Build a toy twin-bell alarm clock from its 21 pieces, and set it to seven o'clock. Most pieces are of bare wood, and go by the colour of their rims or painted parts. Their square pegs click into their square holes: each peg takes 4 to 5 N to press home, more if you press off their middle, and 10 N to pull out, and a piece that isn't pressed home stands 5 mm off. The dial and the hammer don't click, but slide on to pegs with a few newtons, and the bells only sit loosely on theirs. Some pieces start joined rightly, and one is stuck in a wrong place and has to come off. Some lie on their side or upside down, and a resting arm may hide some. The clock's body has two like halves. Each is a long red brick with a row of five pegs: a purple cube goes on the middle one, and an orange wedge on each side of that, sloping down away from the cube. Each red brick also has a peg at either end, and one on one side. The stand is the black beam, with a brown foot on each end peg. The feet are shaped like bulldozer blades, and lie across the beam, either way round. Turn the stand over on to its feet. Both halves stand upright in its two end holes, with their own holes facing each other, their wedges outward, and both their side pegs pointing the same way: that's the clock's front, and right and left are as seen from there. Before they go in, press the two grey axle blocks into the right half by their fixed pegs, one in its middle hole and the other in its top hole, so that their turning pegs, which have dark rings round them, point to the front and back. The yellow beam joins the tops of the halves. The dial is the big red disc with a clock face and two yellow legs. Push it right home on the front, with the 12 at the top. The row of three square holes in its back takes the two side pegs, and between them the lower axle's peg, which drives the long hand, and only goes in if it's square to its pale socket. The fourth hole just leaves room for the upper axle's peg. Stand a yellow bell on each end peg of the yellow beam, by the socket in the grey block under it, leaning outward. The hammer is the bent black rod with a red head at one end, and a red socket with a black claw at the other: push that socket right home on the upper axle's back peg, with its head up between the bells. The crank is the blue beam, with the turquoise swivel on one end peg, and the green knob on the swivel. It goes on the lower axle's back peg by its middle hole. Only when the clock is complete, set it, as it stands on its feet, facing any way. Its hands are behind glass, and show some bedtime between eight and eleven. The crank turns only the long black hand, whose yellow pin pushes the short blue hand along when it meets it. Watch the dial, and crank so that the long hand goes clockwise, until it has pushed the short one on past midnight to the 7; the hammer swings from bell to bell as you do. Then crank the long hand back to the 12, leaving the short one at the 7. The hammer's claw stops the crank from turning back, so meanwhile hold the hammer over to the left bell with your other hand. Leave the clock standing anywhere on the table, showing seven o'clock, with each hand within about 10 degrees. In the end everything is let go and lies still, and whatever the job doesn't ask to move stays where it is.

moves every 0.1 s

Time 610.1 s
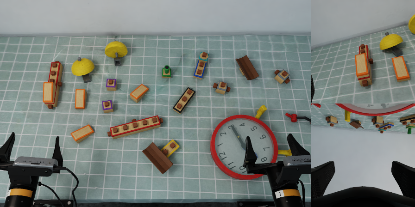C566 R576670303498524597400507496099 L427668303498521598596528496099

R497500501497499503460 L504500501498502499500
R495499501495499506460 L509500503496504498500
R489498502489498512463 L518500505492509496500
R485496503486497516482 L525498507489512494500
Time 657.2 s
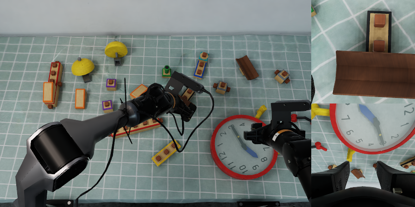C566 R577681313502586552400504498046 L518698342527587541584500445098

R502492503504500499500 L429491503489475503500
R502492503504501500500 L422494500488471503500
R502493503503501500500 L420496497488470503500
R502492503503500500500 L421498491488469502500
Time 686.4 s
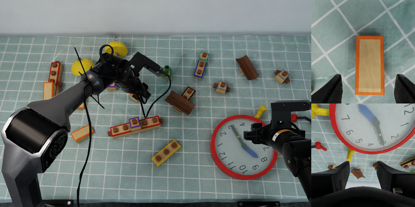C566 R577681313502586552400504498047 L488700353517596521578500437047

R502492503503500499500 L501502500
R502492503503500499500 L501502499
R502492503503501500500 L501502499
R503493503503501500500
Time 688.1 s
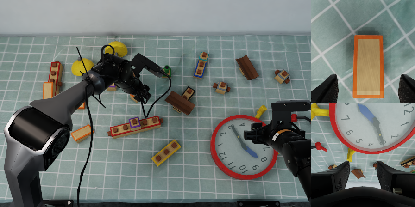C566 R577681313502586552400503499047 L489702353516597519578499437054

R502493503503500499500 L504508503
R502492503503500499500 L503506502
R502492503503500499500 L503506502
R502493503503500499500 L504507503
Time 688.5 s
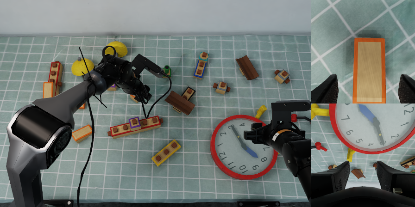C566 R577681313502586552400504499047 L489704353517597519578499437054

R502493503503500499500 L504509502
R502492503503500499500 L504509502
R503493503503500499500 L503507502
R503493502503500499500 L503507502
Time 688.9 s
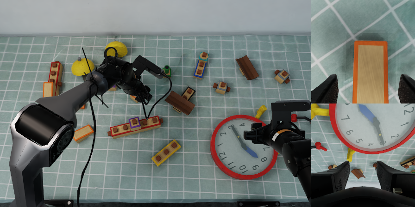C566 R577681313502586552400504499047 L489707354516597519578499438054

R502492503503500499500 L503508502
R502493503503500500500 L504509502
R502493503503500500500 L504508502
R502493503503500499500 L503507502
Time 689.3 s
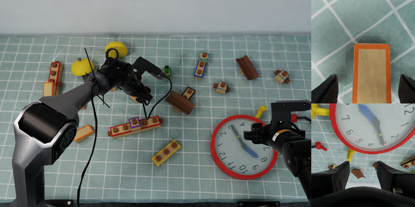C566 R577681313502586552400504498047 L490710354516597519578499438054

R502492503503500499500 L503504502
R502492503503500500500 L503502501
R502493502503500500500 L503500501
R502493503503500500500 L503500501
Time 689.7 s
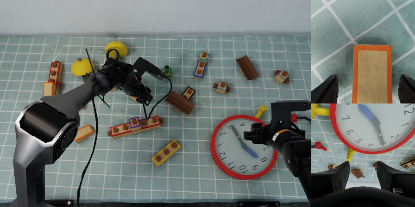C566 R577681313502586552400504498047 L490710355516597519578499438054

R502492503503500500500 L503500501
R502492503503500499500 L503500501
R502492503503500499500 L503500501
R502493503503501500500 L503500501
R503492503503501500500 L503500501
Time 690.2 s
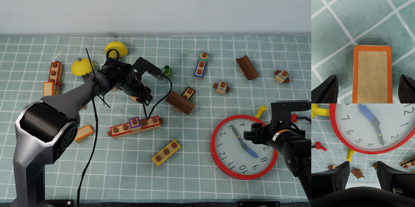C566 R577681313502586552400504498047 L490710355516597519578499438054

R502492503504501499500 L502500500
R502492503503500499500
R502492503503501500500
R502493502503500499500
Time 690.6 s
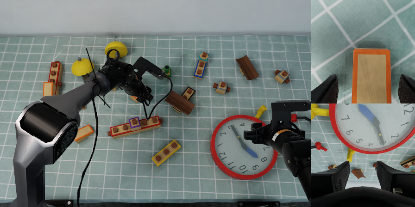C566 R577681313503585552400504499047 L490710355517596520578499437054

R502493503503500499500
R502493503503500500500
R502493502503500499500
R502493503503500499500
R502493503503500500500
R502493502503500500500
R501493503503500500500
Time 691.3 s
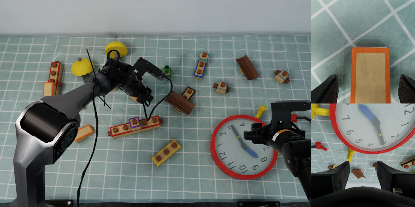C566 R577681313502586552400504499047 L490711355517597520578499437054

R502492503503500500500
R502492503503500499500
R502493503503500499500
R502492503503500500500
R502492503503500500500
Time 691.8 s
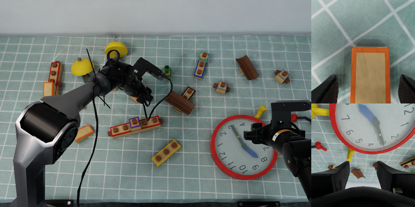C566 R577681313502586552400504498047 L490711355517597520578499437054

R502493503503500500500 L500499500500501500460
R502493503503500500500 L500499500500501500460
R502492503503500499500 L500499500500501500460
R502492503504500499500 L500499501500500500470
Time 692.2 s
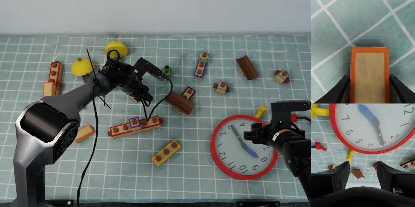C566 R577681313502586552400504498047 L490711355517597520577499437031

R502492503504501500500 L500499501500500500470
R503493503503501499500 L500499501500500500470
R502493503503500499500
R502492503503500499500
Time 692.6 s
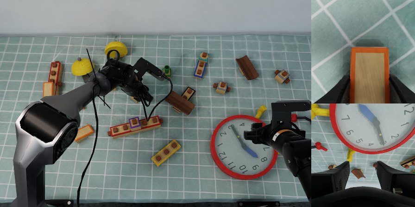C566 R578681313502586552400504499047 L490711355517597520577499437031

R502492503503500499500
R502493503503500500500
R502492503503500500500
R502492503503500499500
R502493503503500499500
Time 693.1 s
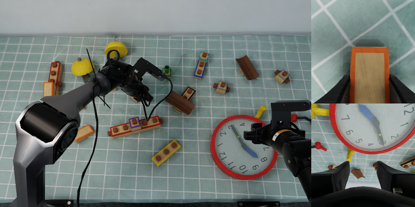C566 R577681313502586552400504498047 L490711355517597520577499436031

R502493503503500500500
R502492503503500500500
R502492503503500500500
R502492503503501500500
R502492503504501499500
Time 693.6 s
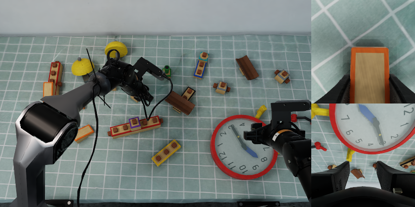C566 R577681313502586552400504498047 L490710355517597520577499436031

R502492503504501500500
R503493503503501499500
R502493503503500499500
R502492503503500499500
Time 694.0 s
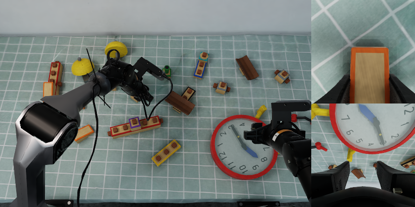C566 R577681313503585552400504499047 L491710355517597520577499436031

R502492503503500499500
R502493503503500499500
R502493502503500499500
R503493502503500499500
R503493503503500500500
R502493503503500500500
R502492503503500500500
R502492503503500499500
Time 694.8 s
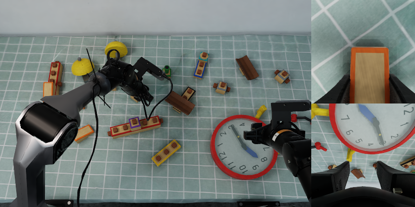C566 R577681313502586552400503499047 L491710355517597520577499436031

R502492503503500499500
R502493503503500500500
R502492503503500499500 L500494499
R502492503503500499500 L500488499
R502493503503500500500 L504477493500504500490
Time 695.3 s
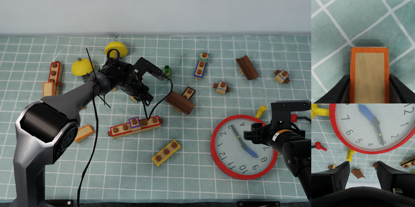C566 R577681313502586552400504498047 L490709354517597519577499436031

R503493503503500499500 L508467487501509500490
R502492503503500500500 L515464473501519500490
R502492503503501500500 L520465461501527501490
R502493503503500500500 L522471451500532501490
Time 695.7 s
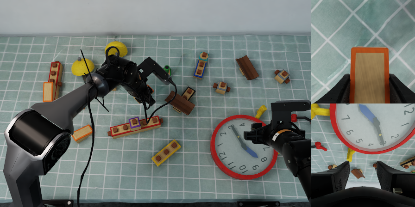C566 R577681313502586552400504498047 L495698346520597516562500421031

R502493503503500500500 L519478446499533501490
R502492503503501500500 L514487450499530500490
R502492503504501500500 L510492455500527500490
R502493503503501500500 L505502466500519500490
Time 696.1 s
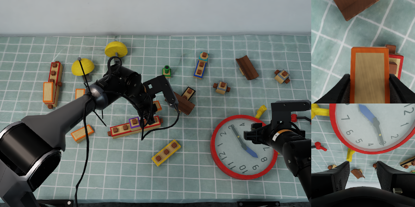C566 R577681313502586552400504498047 L501693331524597508532500405031

R502493503503500499500 L502510474500514500490
R502492503504500499500 L500513485500507499490
R502492503503500499500 L499512493500503499490
R502493503503500499500 L500506498
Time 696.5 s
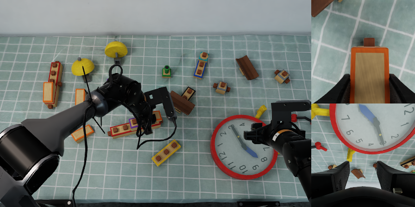C566 R577681313502586552400504498047 L501697326525597505523499403031

R502493503503500499500 L500503499
R502492503503500500500 L499502499
R502492503503501500500 L499503498
R502492503503500500500 L499503498
R502492503503500499500 L499502499
R502493503503500500500 L499502499
R501492503503501500500 L499502498
R502492503503501500500 L499502498
R501493503503501500500 L499502498
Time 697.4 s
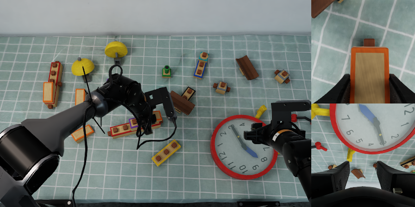C566 R578681313502586552400504498047 L501697326525597505523500403031

R502493503503500499500 L499502498
R502492503503500500500 L499502498
R502492503503500499500 L499502499
R502493503503500499500
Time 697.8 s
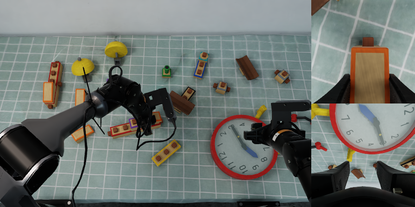C566 R577681313502586552400504499047 L500698326525597505523499403031

R502493503503500500500
R502492503503500500500
R501492503503500500500
R502493503503500500500
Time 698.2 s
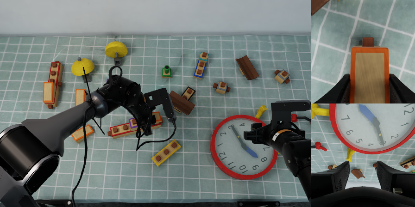C566 R577681313502586552400504498047 L500698326525597505523499403031

R502492503503500499500
R502492503503500499500
R502492503503501500500
R502492503503501499500
R502493503503500499500
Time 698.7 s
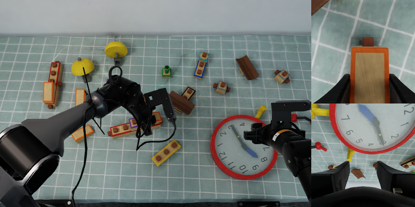C566 R577681313502586552400503499047 L500698326525597505523499403031

R502493503503500499500
R503493502503500499500
R502493503503500499500
R502493503503500499500 L499501500
R502493503503500499500 L498502500
R503493503503500499500 L497503500
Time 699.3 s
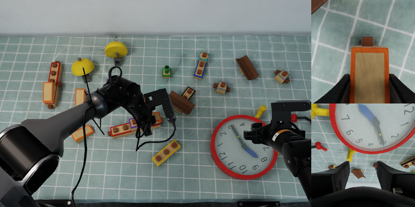C566 R577681313503585552400504499047 L500698326525597505523499403031

R503493503503500499500 L498503500500500501490
R502493503503500500500 L498503501
R502493502503500500500 L499504501
R502493502503500499500 L499504501
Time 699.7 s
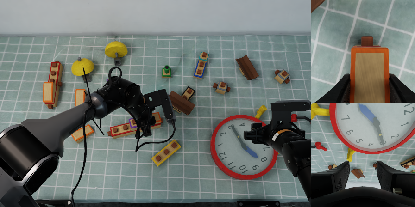C566 R577681313502586552400504499047 L500698326525597505523499403031

R502493503503500499500 L498504501
R502493503503500500500 L498504501
R502493503503500500500 L498503500
R502493503503500500500 L499503500
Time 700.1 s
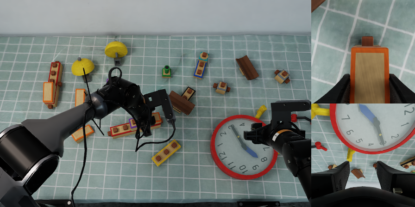C566 R577681313502586552400504498047 L500698326525597506523500403031

R502492503503500500500 L499503501
R502492503503500499500 L499503501
R502493503503500499500 L499503501
R502492503503501500500 L499503500
R502492503503501500500 L499503501
R502492503503500499500 L499503501
R502493503503500499500 L499503501
R502493503503500499500 L499503500
R503492503503500500500 L499503500
R503492503503500500500 L499503501
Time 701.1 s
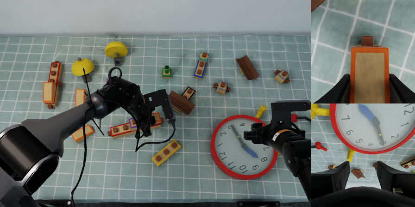C566 R578681313502586552400504498047 L500699326525597506523500403031

R502493503503500499500 L499503501
R501492503504501499500 L499503500
R502492503504501500500 L499502501
R502493503503501500500 L499503500
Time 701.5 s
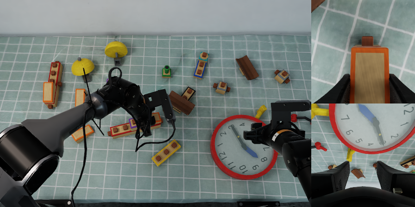C566 R577681313502585552400504499047 L500699326525597506523500403031

R502493503503500499500 L499503500
R502493502503500499500 L499503500
R502493502503500500500 L499503501
R503493503503500500500 L499503500
R502492503503500499500 L499502500
R502492503503500499500 L499502501
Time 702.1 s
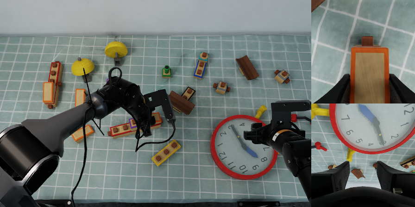C566 R577681313502586552400504499047 L500699326525597506523500403031

R502493503503500500500 L499502500
R502493503503500500500 L499502500
R501493502503500500500 L499502500
R502492503503500500500 L499502500
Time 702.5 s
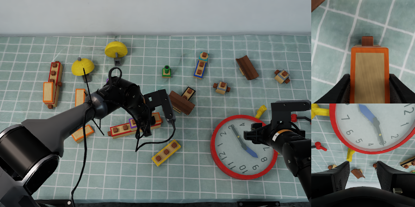C566 R577681313502586552400504498047 L500699326525597506523500403031

R502492503503500499500 L499502500
R502493503503500499500 L499502500
R502493503503501500500 L499502500
R502492503503501500500
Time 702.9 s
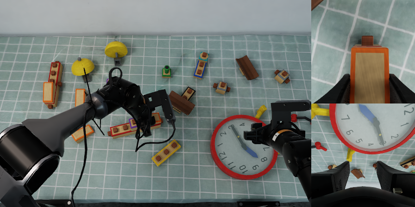C566 R577681313502586552400504498047 L500699326525597505523499403031

R502492503503500499500
R502492503503500499500
R502493503503500499500
R503493503503500500500 L500501500
R503492503503500500500 L501502500
R502492503503500499500 L501503500
R501492503504501499500 L500503500
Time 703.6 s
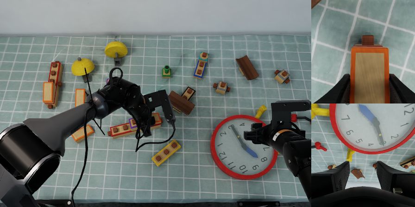C566 R577681313502586552400504498047 L500700326525597505523499403031

R502492503504501500500 L500503500
R502493503503501500500 L500503499
R502493502503500499500 L500503499
R502492503503500499500 L500503500
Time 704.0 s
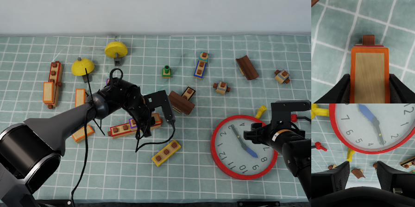C566 R577681313502585552400504499047 L500700326525597506523500403031

R502493503503500500500 L501503500
R503493502503500499500 L501504499
R502492503503500499500 L497513495498500502490
R502493503503500500500 L494523492496500504490
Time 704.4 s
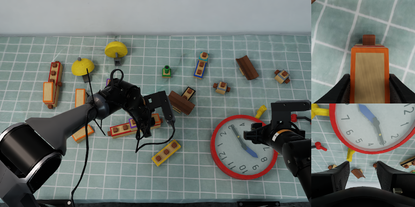C566 R577681313502585552400504499047 L500702326524597506523500403031

R502493503503500500500 L490529488493500506490
R502493502503500500500 L487537484491501508490
R502492503503500500500 L483543480489501510490
R502492503503500499500 L480549477487501511490
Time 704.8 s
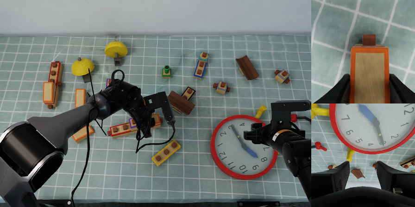C566 R577681313502586552400504498047 L500703326524597505523499403031

R502493503503500499500 L482545478488501510490
R502493503503501500500 L482542479489501510490
R503492503503500499500 L483542479488501510490
R502492503504500499500 L483542479488501510490
R502493503503500499500 L489526486493501506490
R502493503503501500500 L496510494497500502490
R503492503503501500500 L500502498500500499490
R502492503503500499500 L502497501501500498490
R502492503503500499500
R502493503503500500500
R502493503503500500500
R502492503503500500500 L502500499
R502492503503500500500 L502500499
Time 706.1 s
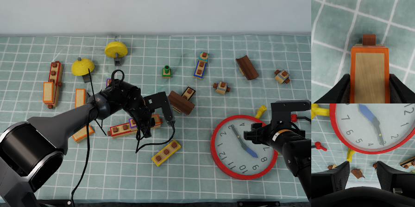C566 R577681313502586552400504498047 L500703326524597505523500403031

R502492503503501499500
R502492503504501499500
R502492503504501500500
R503493503503500499500
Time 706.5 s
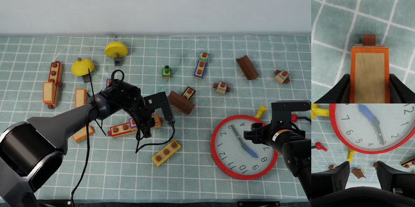C566 R577681313503585552400503499047 L500703326524597505523500403031

R502493502503500499500
R502492503503499499500
R502493503503500500500
R502493502503500499500
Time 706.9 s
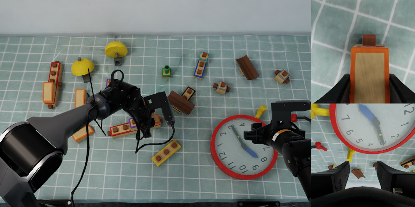C566 R577681313503585552400504499047 L500703326524597505523499403031

R502492503503500500500
R502493503503500500500
R502493502503500500500
R502493503503500500500
